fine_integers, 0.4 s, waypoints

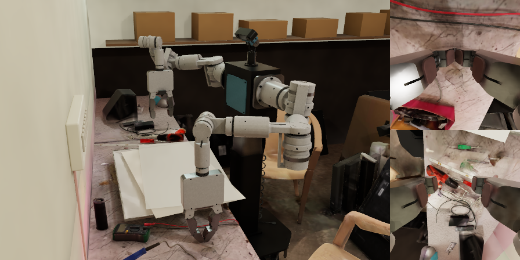R 360 -440 186, 1 2 -100, 100 -2 1, 101. L 515 565 4, -1 0 -100, -99 14 1, 15. Base. Camera 986 1628 876, -36 -87 -34, -92 38 0
35994,-43967,18606,-22350,-21977,-274,10092,51541,56492,381,20621,-23626,-55,1504,0,0,0

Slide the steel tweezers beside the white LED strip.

35976,-43948,18584,-22342,-21982,-268,10100,52803,56405,381,20616,-23654,-91,1520,-6,3,-4
